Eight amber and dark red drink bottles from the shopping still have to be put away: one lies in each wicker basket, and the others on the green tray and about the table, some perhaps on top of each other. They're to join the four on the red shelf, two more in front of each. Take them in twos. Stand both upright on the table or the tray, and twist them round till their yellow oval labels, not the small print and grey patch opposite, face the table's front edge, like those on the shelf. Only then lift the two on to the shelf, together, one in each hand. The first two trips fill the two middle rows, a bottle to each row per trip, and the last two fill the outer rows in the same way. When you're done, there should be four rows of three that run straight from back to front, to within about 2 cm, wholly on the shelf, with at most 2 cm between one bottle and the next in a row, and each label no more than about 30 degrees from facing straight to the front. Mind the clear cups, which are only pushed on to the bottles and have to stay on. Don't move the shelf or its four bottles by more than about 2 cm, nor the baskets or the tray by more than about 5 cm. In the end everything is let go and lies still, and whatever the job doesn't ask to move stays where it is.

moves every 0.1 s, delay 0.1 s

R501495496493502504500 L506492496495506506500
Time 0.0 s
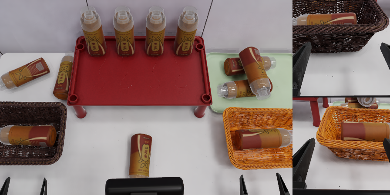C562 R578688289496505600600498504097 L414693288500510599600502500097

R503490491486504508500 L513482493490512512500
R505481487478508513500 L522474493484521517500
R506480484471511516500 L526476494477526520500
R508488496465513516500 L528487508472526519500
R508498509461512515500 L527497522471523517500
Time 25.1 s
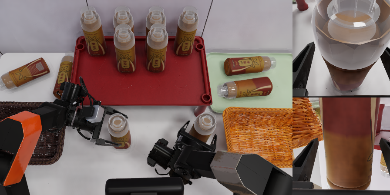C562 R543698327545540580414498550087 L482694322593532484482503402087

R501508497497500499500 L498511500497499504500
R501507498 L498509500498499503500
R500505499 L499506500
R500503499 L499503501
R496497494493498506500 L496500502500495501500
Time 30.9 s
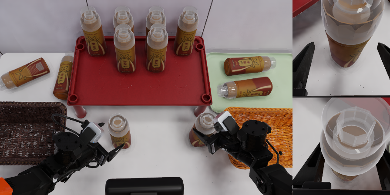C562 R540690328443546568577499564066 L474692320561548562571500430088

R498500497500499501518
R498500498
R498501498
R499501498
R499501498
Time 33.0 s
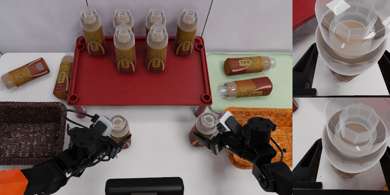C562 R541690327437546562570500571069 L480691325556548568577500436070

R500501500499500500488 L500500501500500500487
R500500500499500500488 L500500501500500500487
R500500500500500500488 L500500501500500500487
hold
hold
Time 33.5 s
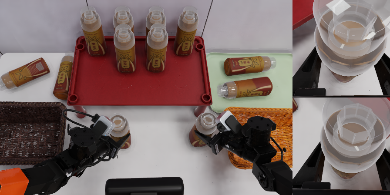C562 R541690327437547562570500571063 L480691325556548568577500436063

R493490502499499502490 L493491504499497498490
R486480504499498504490 L486482508497494496490
R474461508499496506490 L488464512497495495490
R464441512500494508490 L493444515499498494490
R459423513502494511490 L502417513506502490490
R459419510501496513490 L505397510512503487490
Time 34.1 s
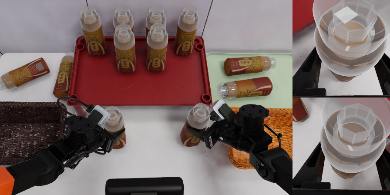C562 R531679328432549554567513573063 L476685328553556564579494439063

R463427523505499507490 L503406528521503495490
R466434538511502502490 L499422548528502505490
R470457559513506495490 L496455562511497500490
R472478570512508490490 L498482563492495492490
R471502565507508491490 L507503557491498497490
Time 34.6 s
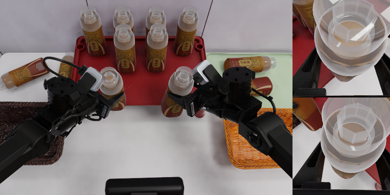C562 R516654344433544560570508571063 L477656345557543570576503436063

R468514555503506494490 L514512551498502504490
R472517537500503498490 L519512535500504503490
R478510527501502501490 L519508524500503499490
R488498515503501502490 L512496513503502498490
R493490507504500502490 L505491506503501498490
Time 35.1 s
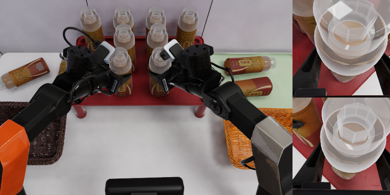C562 R505662363443550565575500566063 L482664362557551564575499434063

R497489503503500502490 L501491502503500498490
R498489502503500502490 L501491500503500498490
R498490501503500502490 L501491500503500498490
R499490501503501502490 L500491500
R499490501503500502490 L500491500
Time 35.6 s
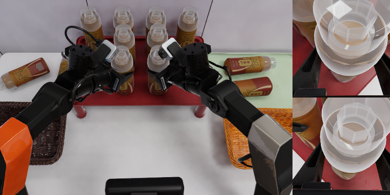C562 R505662364443550565575500566063 L483664363557550565575500434063

R499490501503500502490 L500491500
R500491501 L500492500
R500493500 L500492500
R500495500 L500492500
R500496500 L500493500
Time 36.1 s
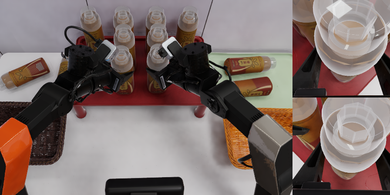C562 R504661364442548566575500566063 L483663363557550565575500434063

L500495500
L500497500
hold
hold
hold
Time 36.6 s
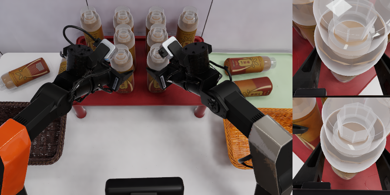C562 R504660364442547567575500566063 L483662363558548566575500434063

hold
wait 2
R500505506499503500490 L500504506
R500510513499506501490 L500509511
R499513512499504500490 L500511510
R499514506 L499513506
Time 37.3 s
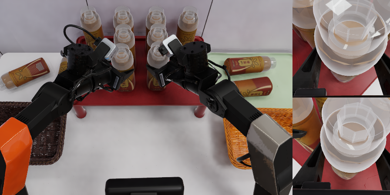C562 R504661367445547569578501562063 L483662365559547566575500434063

R500510502499500499517 L499510502499500500516
R501505501500500500517 L499506501499500500516
R501507500499500499512 L498507500498499501512
R502520499495500497500 L497520499494499504500
R502525499493500496500 L498525500493500504500
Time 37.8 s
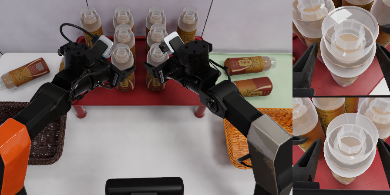C562 R504656368443540572579500562079 L483657366560541569575501434078

R501525499493500496500 L499526500493500504500
R500520500495500497500 L499522501494499503500
R500512500497500498500 L499514500496500502500
R501507500 L499507500
R507505489498496492500 L488506486491500501500
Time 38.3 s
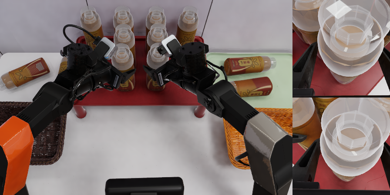C562 R504662368445546570579501562079 L483662366559545567575500434078

R513504478497492485500 L477508472483500501500
R528504471496488477500 L453508471474490498500
R541501470497486473500 L434504475468480494500
R557502490498493471500 L427503499469467490500
R564502508500499472500 L429505522472457487500
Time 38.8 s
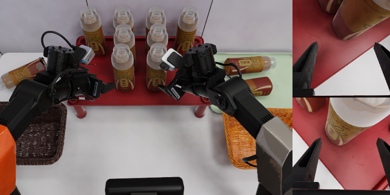C562 R516668357455569557562478576079 L464670355552569551584469456078

R567503520500501473500 L433510532475455486500
R565508520498500473500 L435520533475456486500
R564510520497499474500 L439527532476457484500
R564512518495499475500 L441531531477457482500
R564520516492497475500 L441536528477457481500
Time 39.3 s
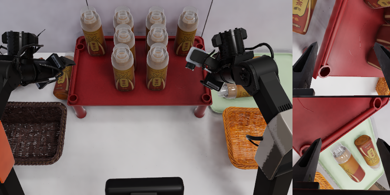C562 R548669365490582556541452577079 L433675366533579553570443542078

R562527514489496476500 L441537527479458480500
R560535512486495476500 L439537526481458480500
R559538512485493477500 L437538524483458480500
R550543510483492478500 L438536521486461481500
R542544508482491478500 L440535518489464482500
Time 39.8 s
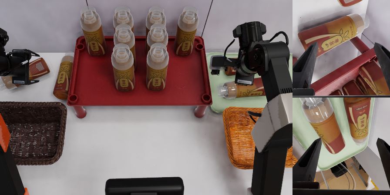C562 R578681371522588542509455589079 L404688377525583549496450586078

R524541506483491482500 L451528513492472485500
R512537505485493486500 L462523509494479489500
R505523503492496492500 L480514505497489494500
R500511502497498497500 L494508502499497498500
hold
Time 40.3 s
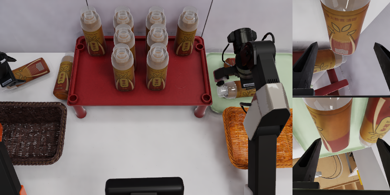C562 R588696373540588527490475596079 L386699381522584550454464581079

R500496500 L502498501
R500496500 L501496501
R500498500 L502497501
L502499501
L501499500
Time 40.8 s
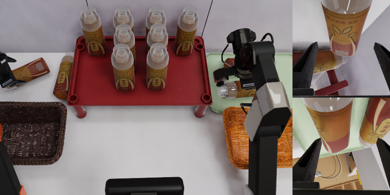C562 R588696373540587528489475596079 L386699381522584550454464581079

hold
hold
hold
hold
hold
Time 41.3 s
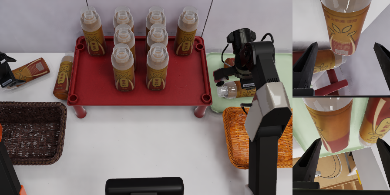C562 R588696373540587528489474596079 L386699381522584550454464581079

R507514491494505502500 L499508504
R514527482489509505500 L498516507
R510535488489504502500 L497523507
R504534497492498498500 L498526505
R498526502497496498500 L500525506
R498519503500497499500 L503521507
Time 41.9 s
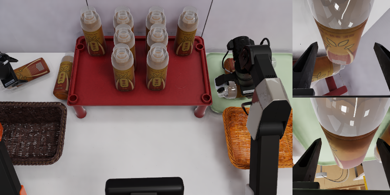C562 R591708370540590515493486599079 L385704384521583552454462580079

R500510502501498499500 L504517507
R499505500501498499500 L504516506
R499502500501498499471 L502513504499499500493
R500500499500499500471 L501511503499499500493
R500498500500500500483 L500508501499499501492
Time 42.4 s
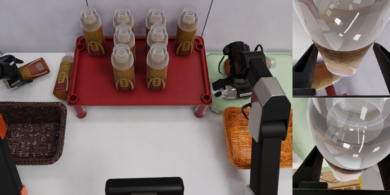C562 R590713371541589518489486598066 L386710388522583552454462580074

R500497500500500500487 L500506501499499501495
R510487500504504501487 L500504501499500500479
R519476499508507503487 L499502501500500500481
R525453497517512507490 L498504501499500500486
R530431497525516509490 L498503501500500501487
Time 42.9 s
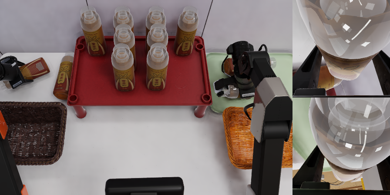C562 R593711370538591518494483598064 L387712387522584550454463581064

R506421490528514514490 L500492495502503500487
R483422482529511519490 L503478491505507499490
R462430474526506523490 L512458479509514498490
R455432471526504523490 L519439472514520498490
R451436468525503525490 L529421470522524499490
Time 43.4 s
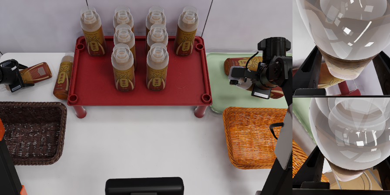C562 R588687362514590542526456586064 L391710382532582548466463586064

R450439465523501527490 L535413471527526500490
R450447459519502530490 L543417466529528502490
R450455456515502533490 L547423464530528502490
R447466452510499536490 L555434461531531503490
R447473451506498537490 L560444459532533505490
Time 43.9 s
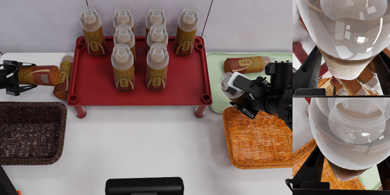C562 R563671342471576558556464575064 L410683367557562553506432573064

R444489461503490534490 L561459458533535508490
R441501473502482531490 L561470457534536509490
R451524487501481523490 L560478457535536509490
R462542495502482516490 L559483457537536509490
R473547498501486511490 L557491457538536508490
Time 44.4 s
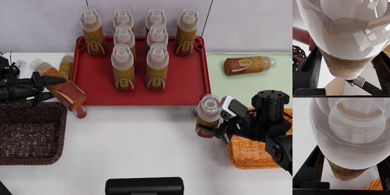C562 R537676327426552544549496587064 L438675350577549540549414512064

R479543497500488508490 L555497456538536506490
R485530498501491506490 L551507456537536505490
R489521499501494505490 L549513457537536504490
R494507500502496503490 L546520462538535503490
R496498502503498502490 L545524466539535502490
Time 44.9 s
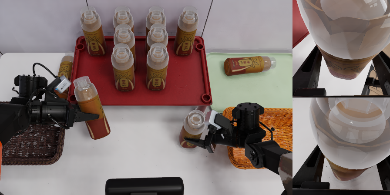C562 R530694324416545531536503593064 L463682331588545516543442431064

R497491503504499502490 L540525475536530500490
R498490503504499502490 L535526483533526499490
R498491503504499502490 L526521493526519499490
R498491503503499502490 L520516498519513499490
R499492503503499502490 L512505502511507498490
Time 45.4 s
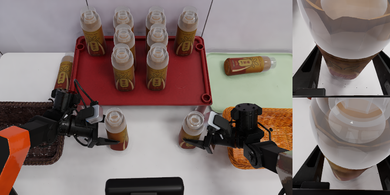C562 R529695324416544531535502594064 L479696322589545501505491401064

R499494502 L506498501504503498490
R499496501 L502492501503501497490
R500498501 L502490501503501497490
L502490501503501497490
L502490501503501497490
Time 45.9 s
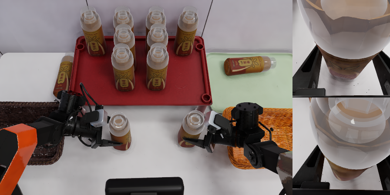C562 R529693325415543531534501594064 L480699322589545500502496400064

L502491501503501498490
L501493501
L501496501
hold
hold
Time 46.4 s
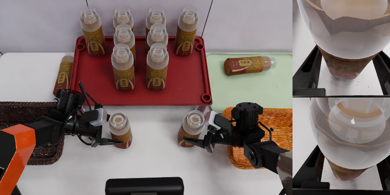C562 R529693325415542531534500594064 L481697323590543500501498400064

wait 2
R499507500 L497505500
R498513500 L495510501501501501490
R499515498 L495512501
R500513497 L496511502
R500507499499500500525 L498507501499499500525
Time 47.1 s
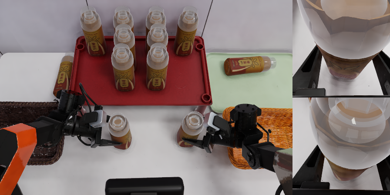C562 R529696325415542531534499594064 L480699322590544499499500400064

R500504499500500500525 L499504502500499500525
R501505498498501499517 L497506502500498502517
R502510496496501498500 L496510500497498503500
R502510496495501498500 L496510500497498503500
R502511496495501498500 L496511500497498503500
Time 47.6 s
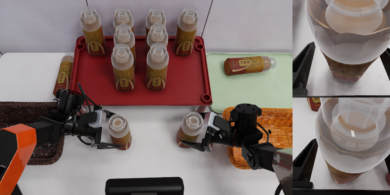C562 R528694326414539532533497594088 L481697323591541500498503400087

R502508497497501498500 L497509501498499503500
R501505498 L498506500
R501504498 L499504500
R513498495499510500500 L495499501499493499500
R524493492499520500500 L491496502499487498500
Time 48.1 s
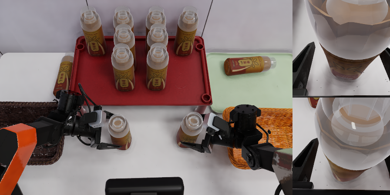C562 R529697325415542533536500593088 L480699323590543501501500400087

R522484487501527500500 L486491497501478499500
R515478485502531499500 L484485495502470499500
R502478485503524498500 L488482489504468499500
R495480488503517498500 L494481485505470500500
R493487493501512499500 L501482484504474501500
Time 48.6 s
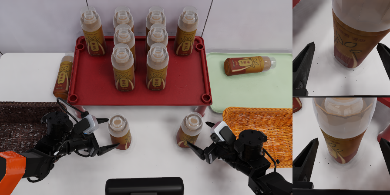C562 R537693321441547566575501566088 L472699324578546543550497413087

R493490496501509500500 L505482483503477500500
R496493499501504500500 L509484485502479499500
R497496499 L511486486502480499500
R499497500 L513489489501481500500
R499497501 L514492490499482501500
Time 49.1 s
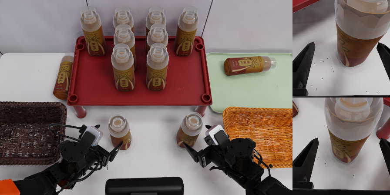C562 R535691319449548572582500558088 L472693320547546575585501447087

R500497501 L513495493498486501500
R500497501 L512499495498489501500
L508501497499495501500
L507502497
L503501498
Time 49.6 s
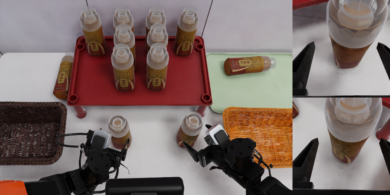C562 R535690320449547572582500558088 L475691319529547583594499467087

L502501498
L502501498
hold
hold
hold
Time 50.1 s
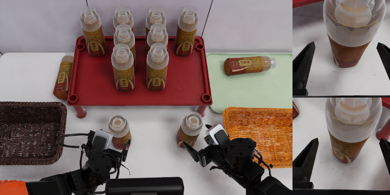C562 R535690320449547572581500558088 L475691319530547583594500466087

hold
L504499509500494501500
L509500518500487501500
L511502519500487500500
L509506516499490501500
L504505509499495502462
L502503505499498501462
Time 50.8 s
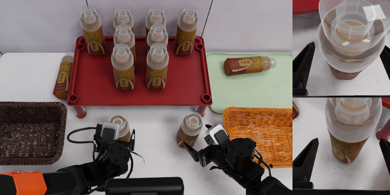C562 R535690320449547572581500558088 L478690325516547587598500482081

L499502502500499500476
L499500501500500500487
L499500501500500500487
L499499501500499499487
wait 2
L500499500501509500490
L501497498503519500490
L500497497502528498490
